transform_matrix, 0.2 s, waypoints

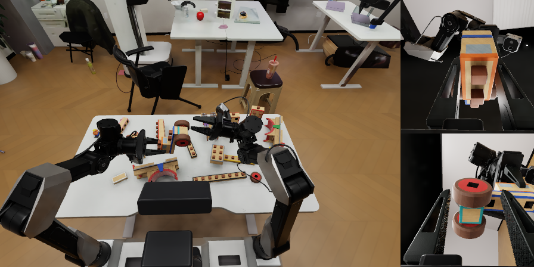R 329 -60 341, 10 98 20, 12 18 -98, 51. L 284 58 269, 6 -98 -20, 100 5 8, 31. Camera -86 -54 804, 62 -4 -78, -4 -100 1
right matrix: 0.988 0.117 0.100 0.329 -0.121 0.184 0.975 -0.060 0.096 -0.976 0.196 0.341; gripper: 0.051
left matrix: 0.072 0.995 0.062 0.284 0.204 0.046 -0.978 0.058 -0.976 0.083 -0.200 0.269; gripper: 0.031

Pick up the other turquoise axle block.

right matrix: 0.971 0.115 0.210 0.359 -0.225 0.144 0.964 -0.071 0.081 -0.983 0.166 0.331
left gripper: 0.000
